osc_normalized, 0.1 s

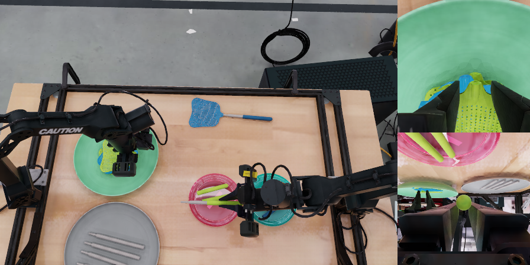R -21 -97 110, 0 85 -53, -100 1 1, 12. L 134 168 45, 0 -13 -99, -100 -2 0, 29. Camera -189 -28 1021, 37 0 -93, 2 -100 1

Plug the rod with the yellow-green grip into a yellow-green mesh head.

[0.000, 0.000, 0.000, 0.000, 0.000, 0.000, 1.00, -0.039, -0.026, 0.067, 0.001, 0.001, -0.006, 1.00]
